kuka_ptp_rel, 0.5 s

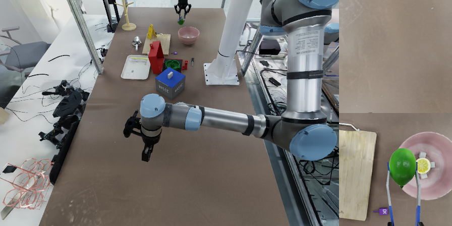R joints 46 -90 142 -106 121 139, 319 -379 281, -1 4 -100, -100 -10 0, 38. L joints -92 -84 -104 -90 -133 7, 475 804 275, 11 5 -99, -21 -97 -7, 87. Camera 377 1125 1005, 2 -58 -81, -100 -3 0

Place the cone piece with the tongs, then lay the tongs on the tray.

R: PTP_REL {A1 -15.11, A2 -14.74, A3 0.52, A4 20.36, A5 -9.52, A6 13.06}
R: GRIP(36.1)
L: GRIP(87.1)
